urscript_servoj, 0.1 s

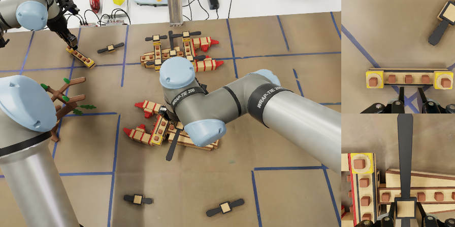R joints 115 -71 105 -125 -90 46, 453 -8 92, 0 0 -100, -35 -94 -1, 30. L joints -77 -143 -48 -78 90 54, 836 436 88, 0 0 -100, -65 -76 0, 20. Camera 181 -18 786, 41 5 -91, -2 -100 -7
servoj([2.0118, -1.2332, 1.8351, -2.1884, -1.5685, 0.8006]) # right
rq_move(167) # right
servoj([-1.3386, -2.5031, -0.8348, -1.3659, 1.5790, 0.9410]) # left
rq_move(195) # left

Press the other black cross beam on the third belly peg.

servoj([2.0141, -1.2321, 1.8332, -2.1882, -1.5689, 0.8029]) # right
rq_move(255) # right
rq_move(194) # left
